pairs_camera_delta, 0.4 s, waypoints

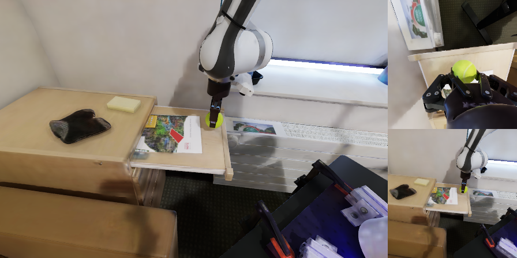R 74 -31 663, -6 78 63, -19 61 -77, 60. Camera 407, 6 -77 -64

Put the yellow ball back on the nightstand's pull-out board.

position x=-16 y=+15 z=+28 rotation rx=+0.4 ry=+0.4 rz=+0.5 grip=-33
